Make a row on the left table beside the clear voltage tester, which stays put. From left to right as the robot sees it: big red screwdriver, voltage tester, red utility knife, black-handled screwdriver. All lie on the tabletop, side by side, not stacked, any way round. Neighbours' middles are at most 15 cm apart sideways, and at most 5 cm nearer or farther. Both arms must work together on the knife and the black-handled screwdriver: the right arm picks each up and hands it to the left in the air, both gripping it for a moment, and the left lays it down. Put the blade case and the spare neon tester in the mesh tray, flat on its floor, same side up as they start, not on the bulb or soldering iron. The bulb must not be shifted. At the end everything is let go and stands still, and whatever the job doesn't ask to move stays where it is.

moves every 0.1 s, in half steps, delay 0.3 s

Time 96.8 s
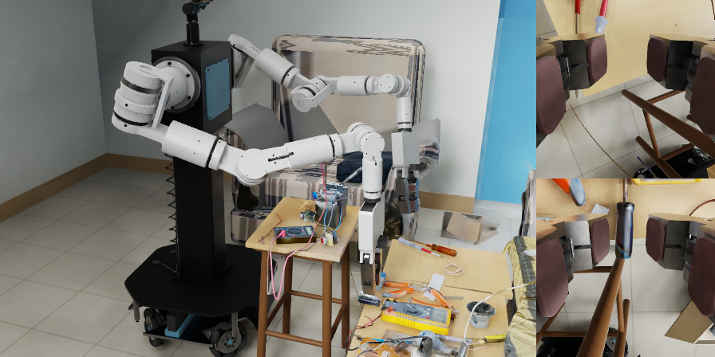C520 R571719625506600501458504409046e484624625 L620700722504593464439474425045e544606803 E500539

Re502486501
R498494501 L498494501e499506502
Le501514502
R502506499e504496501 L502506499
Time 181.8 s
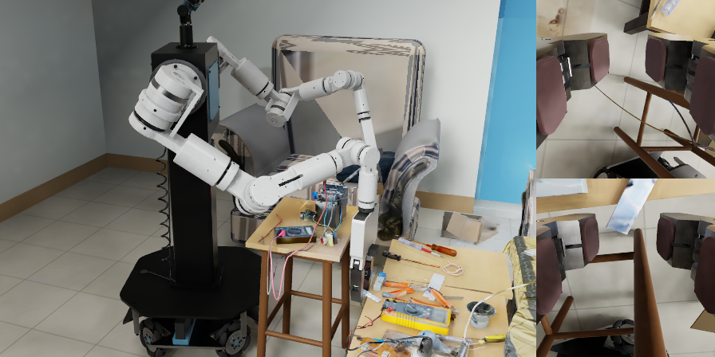C520 R566736644499600500453500412059e491642620 L602701768517590460484462409040e514628849 E500539

R500506500
R500506500
R500504498500500500496
R500502496500500500494
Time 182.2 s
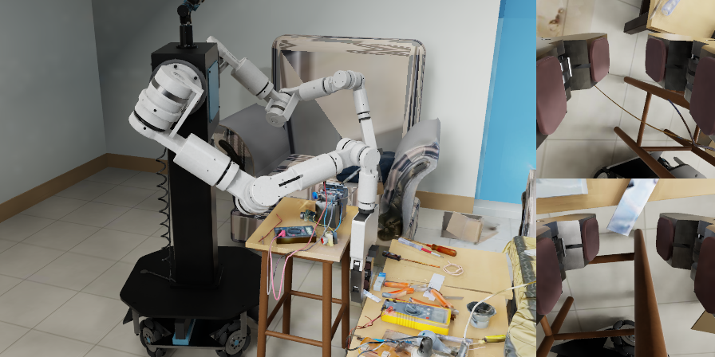C520 R567737644500600500453500412059e490642620 L602701768517590460484462409040e514628849 E500539

hold
R500502496500500500492
R500502494500500500495
R498502494500500500507
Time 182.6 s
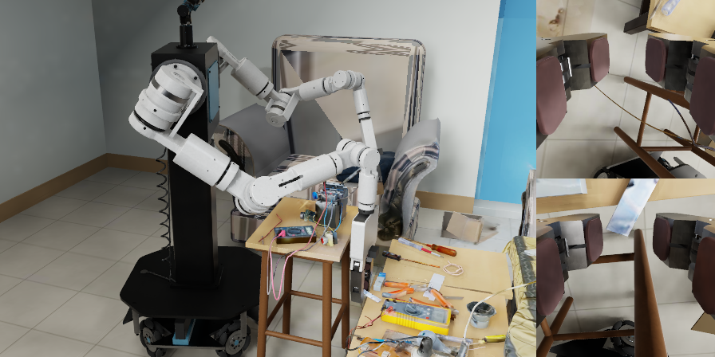C520 R567737644499600500454500411052e490643620 L602701768517590460484462409040e514628849 E500539

R500502498
R500502498500500500494
R500500496
R500500496500500500507
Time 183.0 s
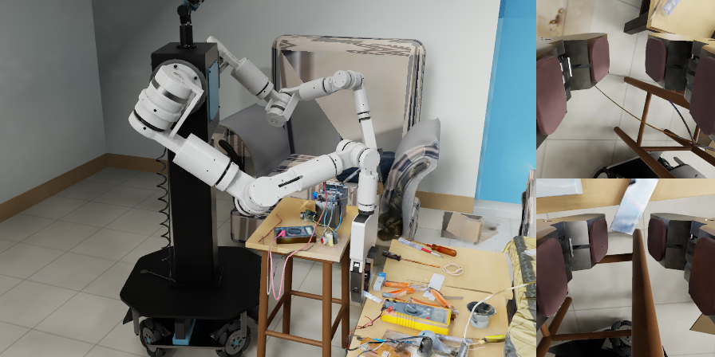C520 R566738643499600500454499411043e490643619 L602701768517590460484462409040e514628849 E500539

R500502496
R500502496500500500492
R500502494500500500494
R500502496500500500507
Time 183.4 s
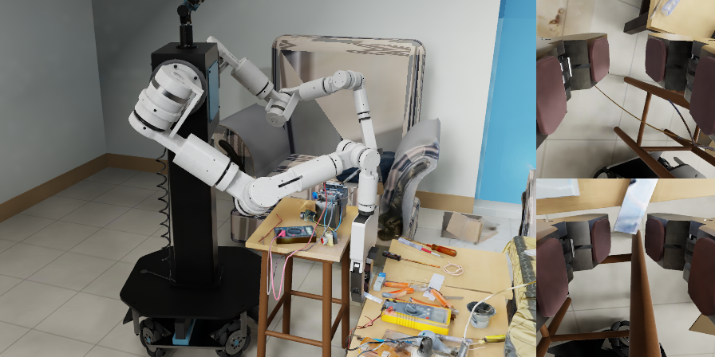C520 R566738642499600500454499411038e490643619 L602701768517590460484462409040e514628849 E500539

R500502498
R500502498
R500502498500500500492
R500500500500500500494
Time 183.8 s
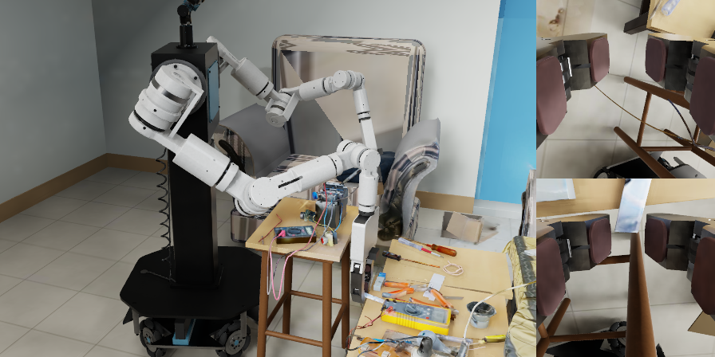C520 R566738642499600500454499411030e490643618 L602701768517590460484462409040e514628849 E500539

Re496508506
R500502500e494508506
hold
hold
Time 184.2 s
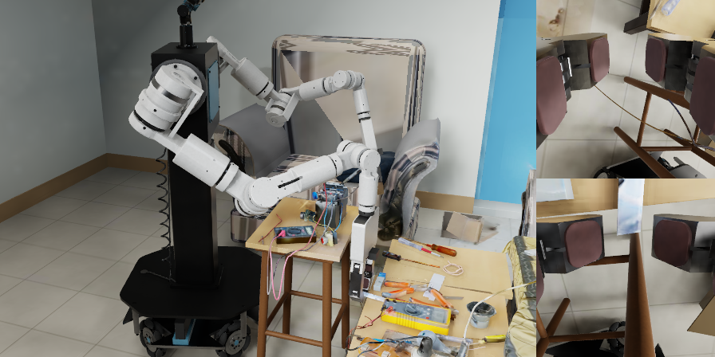C520 R567737641500600500454499411021e490643619 L602701768517590460484462409040e514628849 E500539

R500502500500500500507
hold
hold
hold
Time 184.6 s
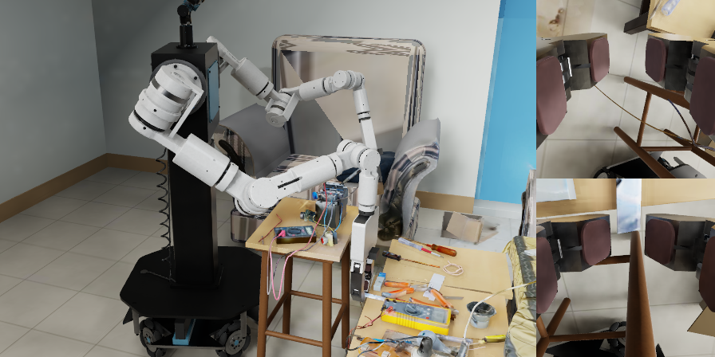C520 R567737642500600500454500411023e490643619 L602701768517590460484462409040e514628849 E500539

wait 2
R493500488
R487498477
R484492471
R486486471
R492462466
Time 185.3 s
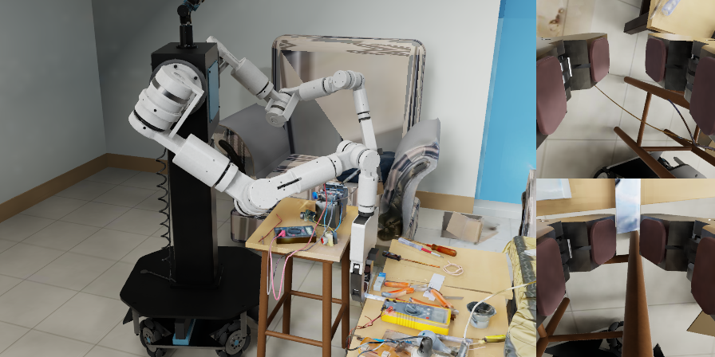C520 R565738640499600500454500411022e489644618 L602701768518590460484462409040e514628849 E500539

R494442462
R499434444502502498500
R508428427
R515440409502504498500
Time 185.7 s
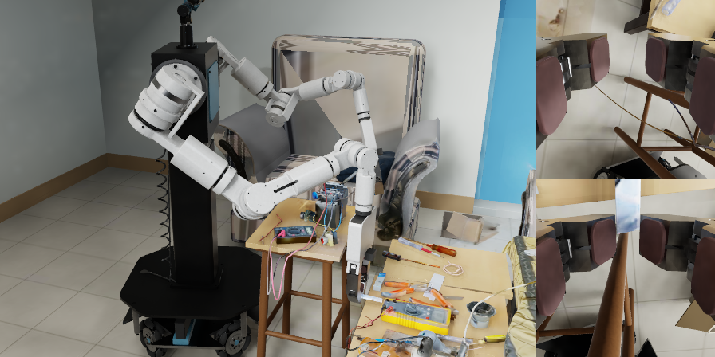C520 R562731632498600499454499411022e488644612 L602701768517590460484462409040e514628849 E500539

R518454403
R520472401502504500500
R524484402
R527502412502504498500
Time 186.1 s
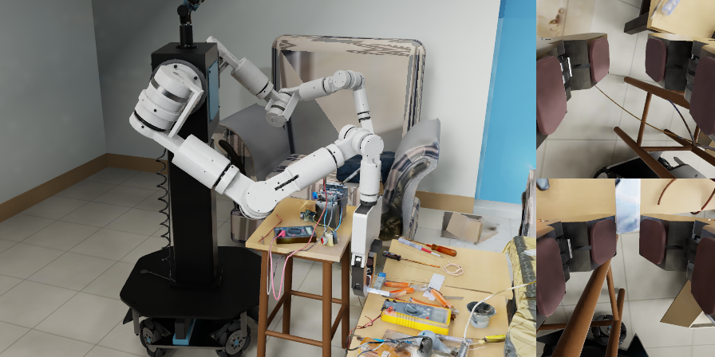C520 R564718615500600501453501412022e489639603 L602701768518590460484462409040e514628849 E500539

R528514422e507482484
R526528430e512480495
R529536440
R523532449
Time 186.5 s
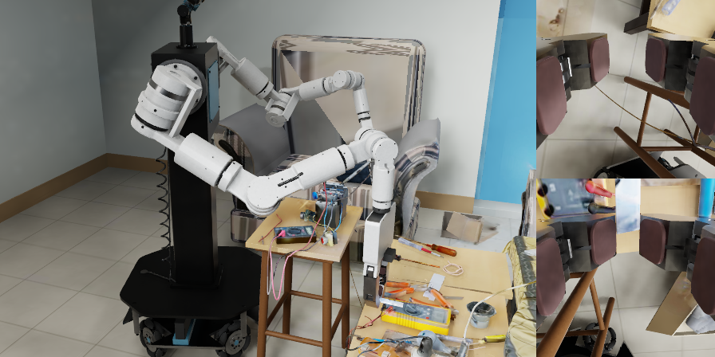C520 R569718596501600502451502413022e491633596 L602701768517590460484462409040e514628849 E500539

R518526459
R509514479
R502502494
hold
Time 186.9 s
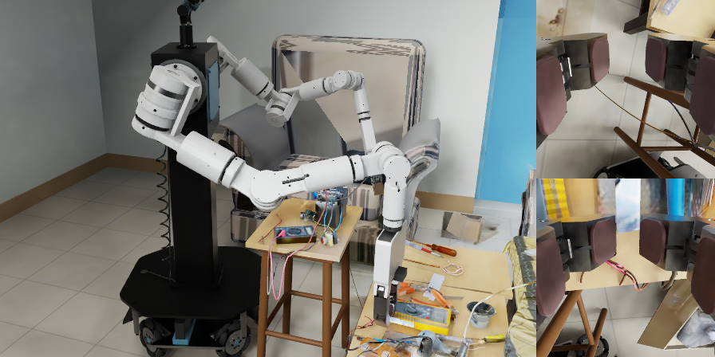C520 R575725585501600503451503413022e493629595 L602701767517590460484462409040e514628849 E500539

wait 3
R498512506498500498500
R499522510
R496518508
R498516504498500500500
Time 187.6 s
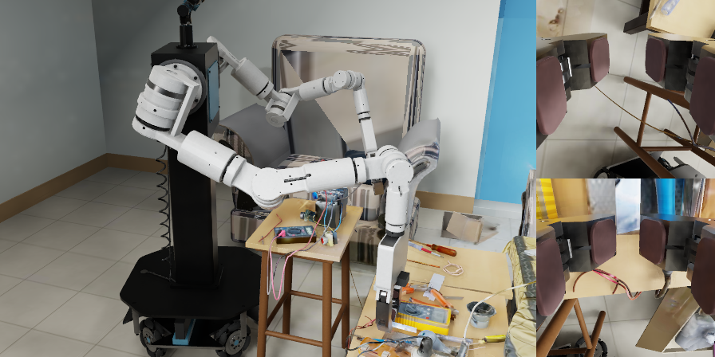C520 R576725585502600502450503413022e494628595 L602701767517590460484462409040e514628849 E500539

R500518502
R500520502
R500520500
R500520500e492508496
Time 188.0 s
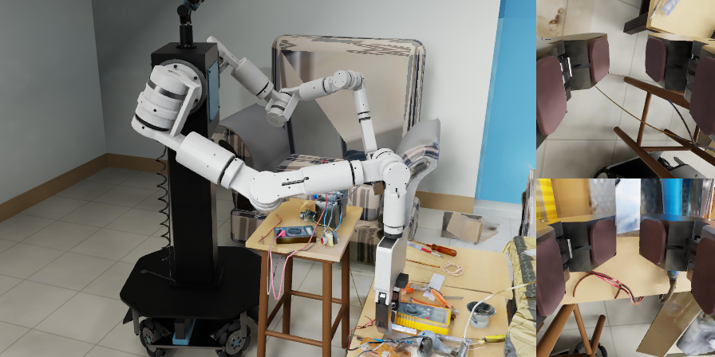C520 R575729586502600501451502413022e493631595 L602701767517590460484462409040e514628849 E500539

R500518500
R498510498
hold
R500500500500500498509
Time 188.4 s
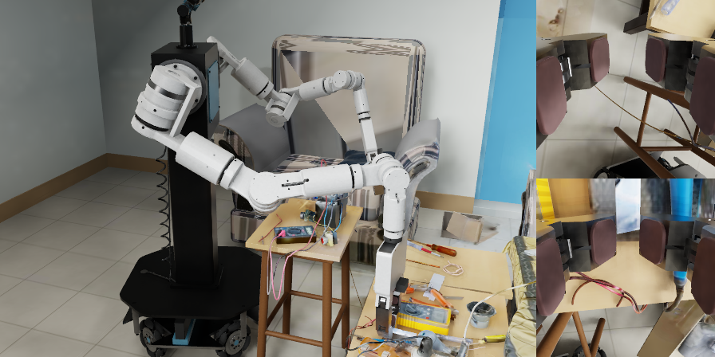C520 R576732587502600501451502413022e492631596 L602701767517590460484462409040e514628849 E500539

R502500498500500498509
R500500498500500500508
R500498500500500500513
hold
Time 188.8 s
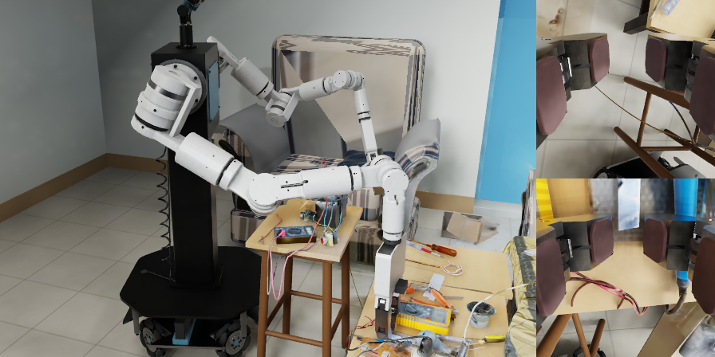C520 R575733587503600501451502413023e492632596 L602701767517590460484462409040e514628849 E500539

hold
R500484500
R498466500
R500448498
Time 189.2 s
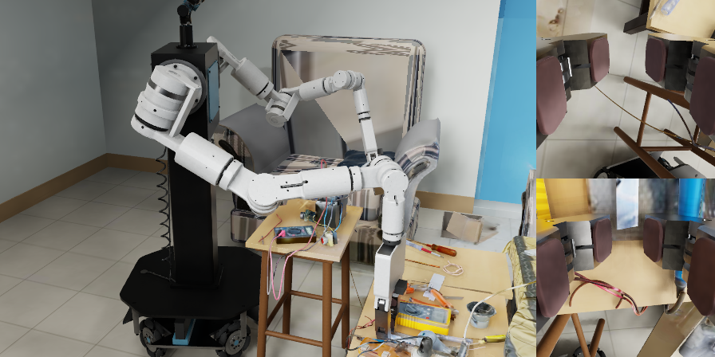C520 R575733586502600501451502413037e492632595 L602701767517590460484462409040e514628849 E500539

R502438494500500500505
R501428482500500500509
R500422472500500498507
R497422450
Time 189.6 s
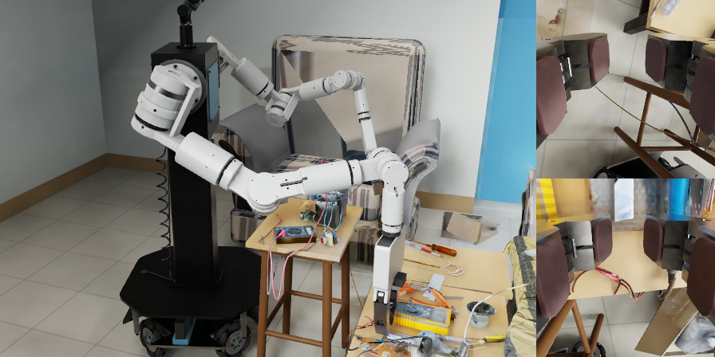C520 R574724586501600501451501413038e492629593 L602701767517590460484462409040e514628849 E500539

R492422434498502498505
R493452446
R494482466500504498500
R490494473
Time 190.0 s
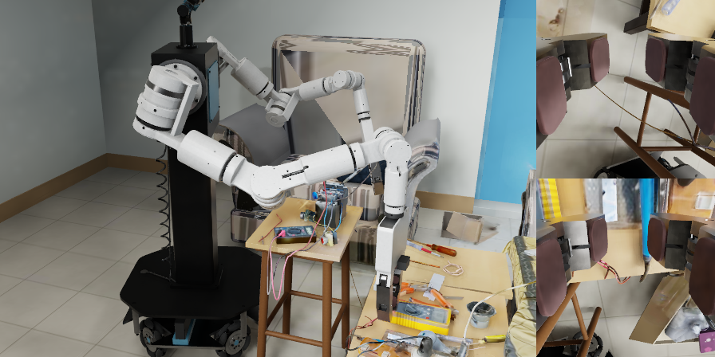C520 R573708576502600500450501413046e493624589 L602701768517590460484462409040e514628849 E500539

R488496473
R488496473498502500500
R490496473
R490496475498502498500
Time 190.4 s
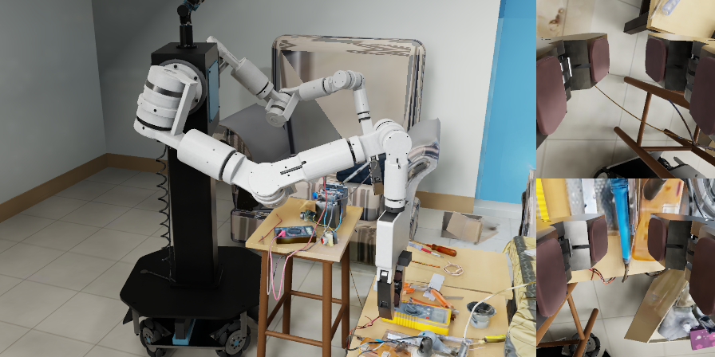C520 R572704570503600500449502414046e492622585 L602701768517590460484462409040e514628849 E500539

R491496481e487500479
R491500479500502500500e487498479
R488500473500504500500
R488500471
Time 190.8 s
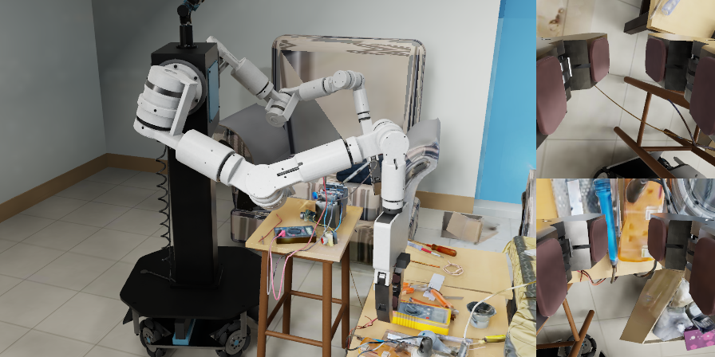C520 R570703565504600499448501415046e491622582 L602701768517590460484462409040e514628849 E500539

R488502473498502498500
R486502473
R486502475500502500500
R488500473500504498500
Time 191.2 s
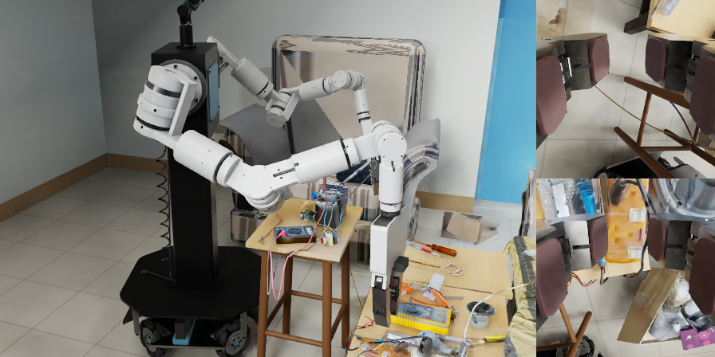C520 R568703560504600498446501416046e488621578 L602701768517590460484462409040e514628849 E500539

R491500479498504498505
R489502479
R489500477
R488500473500502500500
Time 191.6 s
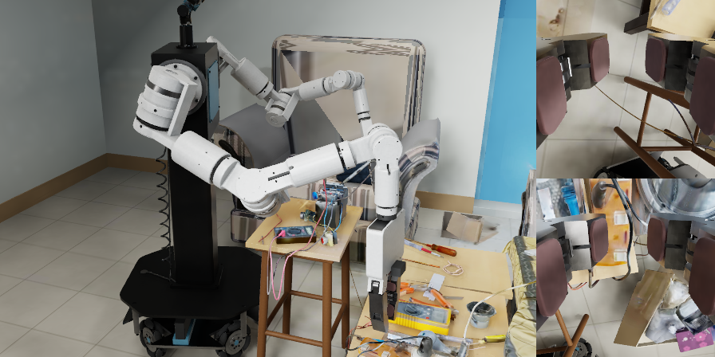C520 R565703555505600497444501417047e485622576 L602701768517590460484462409040e514628849 E500539

R488502473500504498500
R488500473
R488500473498502500500
R488500473
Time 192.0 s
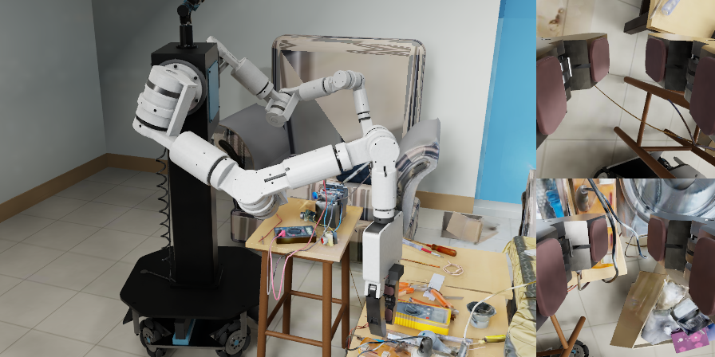C520 R563704550506600497443501418047e483622573 L602701768517590460484462409040e514628849 E500539

R491500481498502498500e483496481
R491502479e481496477
R486502473498502500500
R486500471
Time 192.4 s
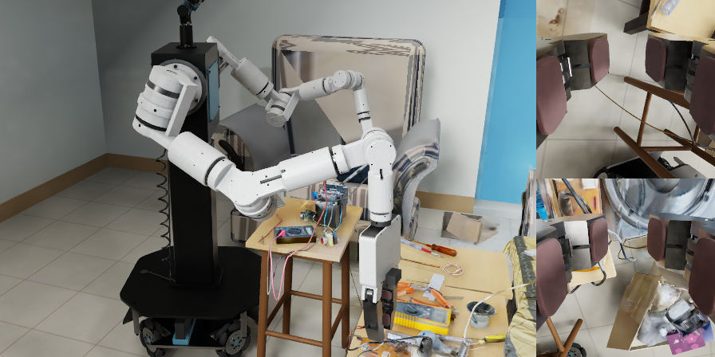C520 R561703545506600496442500419047e481622571 L602701768517590460484462409040e514628849 E500539

R488500473500504498500
R488500473
R486502473
R486502473498502500500
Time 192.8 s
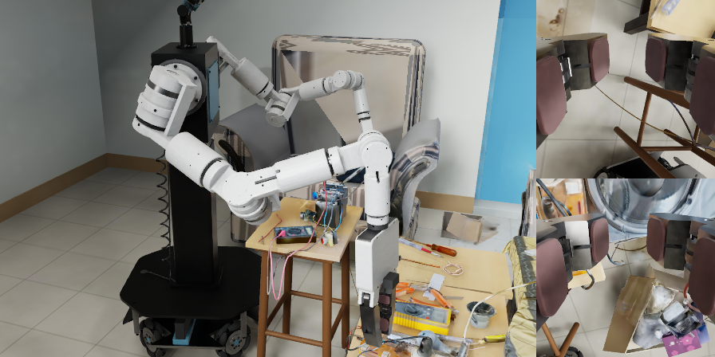C520 R559704539507600495440500420047e478622567 L602701768518590460484462409040e514628849 E500539

R491500479
R491500481500502498500
R491500479
R489502477498504500500
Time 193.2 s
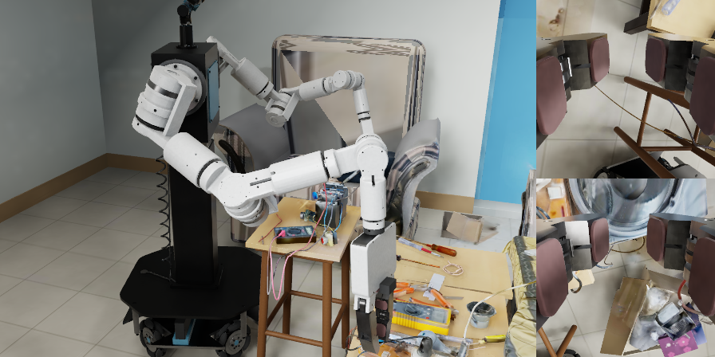C520 R556704535507600494440500420047e476622565 L602701768517590460484462409040e514628849 E500539

R491500480
R491500483e485492483
R493500482e483492483
R491500481498502498500
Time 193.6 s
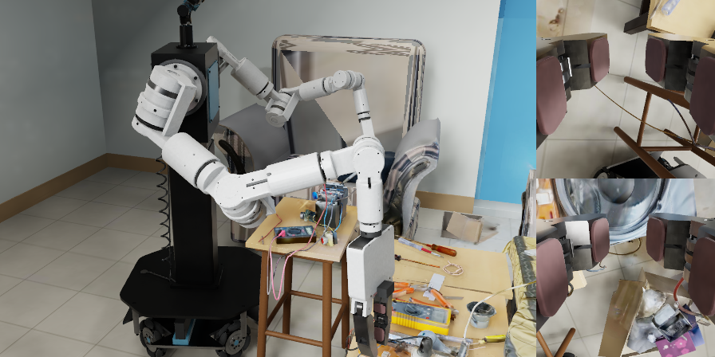C520 R555703530508599494438500422047e473621563 L602701768517590460484462409040e514628849 E500539

R493500486
R493500486
R495502488
R498500492
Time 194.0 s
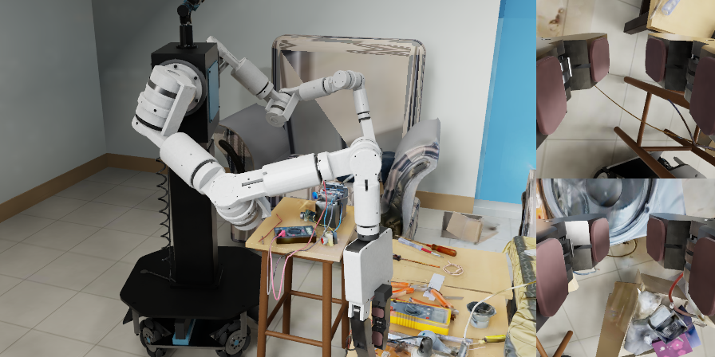C520 R553704527509599493437500422047e471620561 L602701768517590460484462409040e514628849 E500539

R498500494
R496500492500502500500
R496500492
R498500492
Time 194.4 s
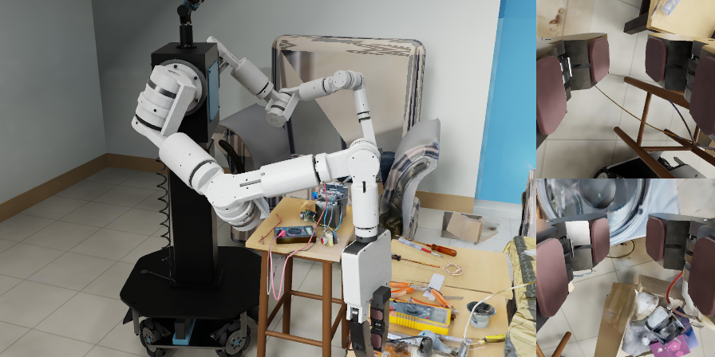C520 R552704525508599493437500422047e470620561 L602701768517590460484462409040e514628849 E500539

R498500494
R498500494e491494490
R498500494e489492491
R496500492
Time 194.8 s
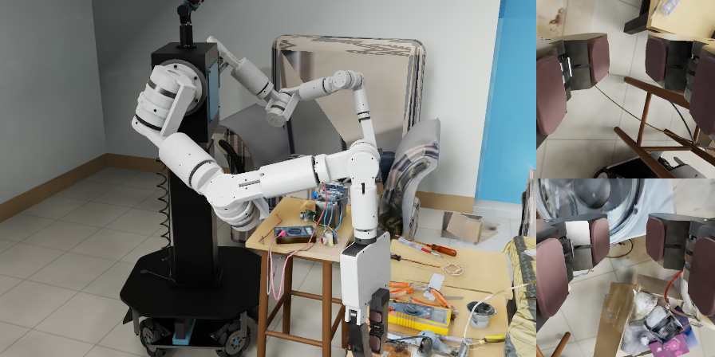C520 R551704524508599493436499423047e470620560 L602701768517590460484462409040e514628849 E500539

R498500494
R498500494
R498500496500502500500
R498502496
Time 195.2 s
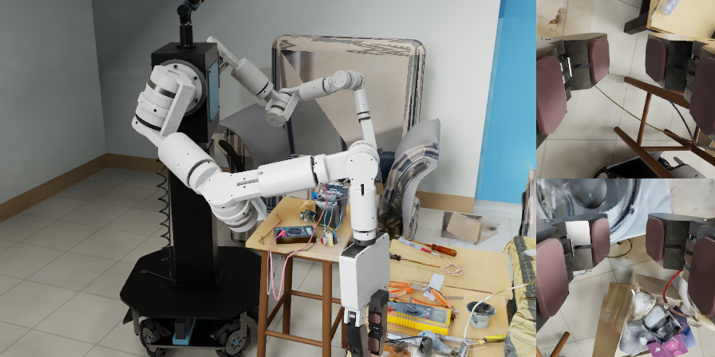C520 R551704523508599493436500423046e469619559 L602701768517590460484462409040e514628849 E500539

R498500494
R498500494
R498500494
hold
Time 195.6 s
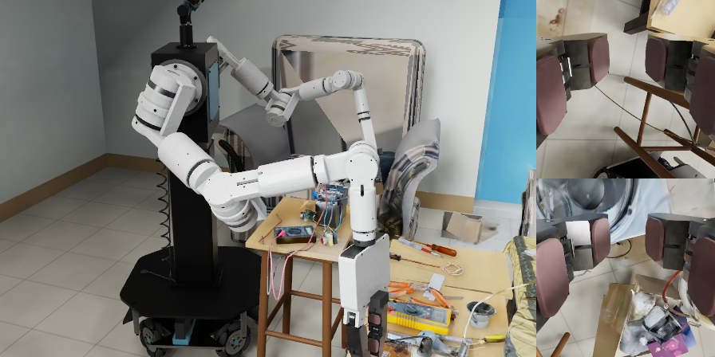C520 R550704522508599493436500423046e469619559 L602701768517590460484462409040e514628849 E500539

hold
Re492500494
Re492500494
hold
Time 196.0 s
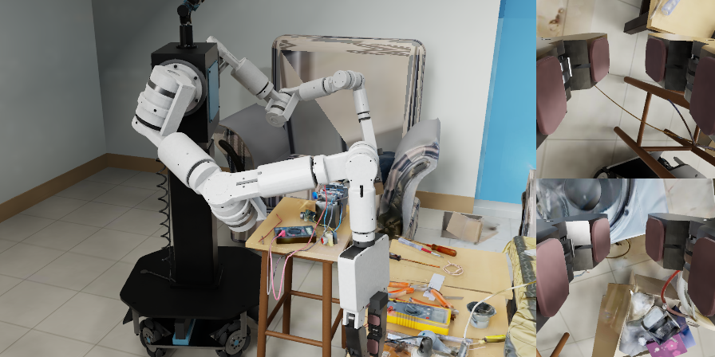C520 R550704521508599493436500423046e469619558 L602701768517590460484462409040e514628849 E500539

hold
R500502500500500498505
hold
hold
